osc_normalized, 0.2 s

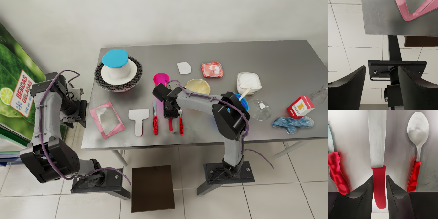R 288 -47 49, 35 0 -94, -4 -100 -1, 18. L 201 372 180, 13 0 -99, 2 -100 0, 50. Camera -169 12 890, 51 -3 -86, -6 -100 0

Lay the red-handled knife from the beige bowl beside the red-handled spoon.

[0.007, 0.031, -0.012, 0.014, 0.003, 0.025, 1.00, 0.000, 0.000, 0.000, 0.000, 0.000, 0.000, -0.15]
